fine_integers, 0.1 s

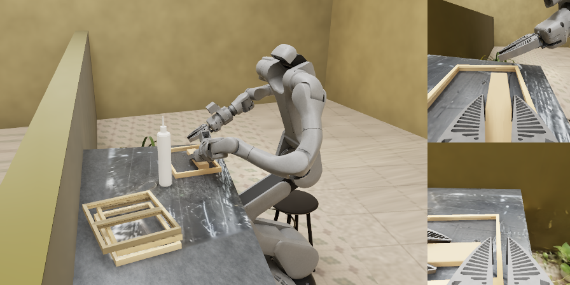R 341 -316 64, 86 -4 -50, -5 -100 0, 29. L 355 -170 19, -1 -89 -46, -100 1 0, 58. Camera 914 1629 780, -32 -88 -34, -94 34 0
34072,-31565,6398,26990,-611,15540,2902,35504,-17007,1905,15448,-15550,9404,5801

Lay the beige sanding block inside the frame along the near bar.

34100,-31543,6505,26990,-629,15536,3084,35546,-17000,1914,15443,-15543,9383,7301
